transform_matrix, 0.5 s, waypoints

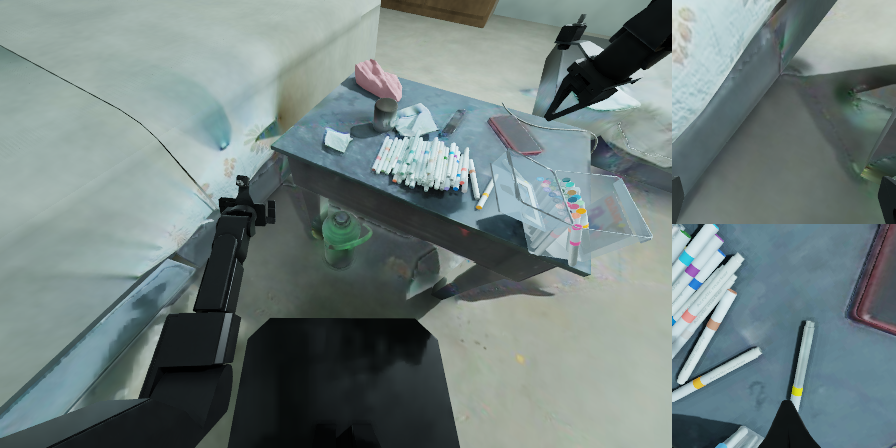R 624 -410 153, 17 9 -98, 39 -92 -2, 0. L 598 273 -120, 82 10 -56, 3 -99 -14, 99. Base. Camera 218 24 412, 50 0 -87, 0 -100 0
right matrix: 0.905 0.391 0.166 0.624 0.382 -0.920 0.088 -0.410 0.187 -0.016 -0.982 0.153; gripper: 0.000
left matrix: 0.570 0.026 0.821 0.598 -0.098 -0.990 0.099 0.273 0.816 -0.137 -0.562 -0.120; gripper: 0.099
base: 0.000 0.000 0.000

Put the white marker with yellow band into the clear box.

right matrix: 0.947 0.321 -0.021 0.623 0.321 -0.947 -0.001 -0.426 -0.021 -0.006 -1.000 0.129; gripper: 0.038
left matrix: 0.569 0.025 0.822 0.598 -0.099 -0.990 0.099 0.273 0.816 -0.137 -0.561 -0.119
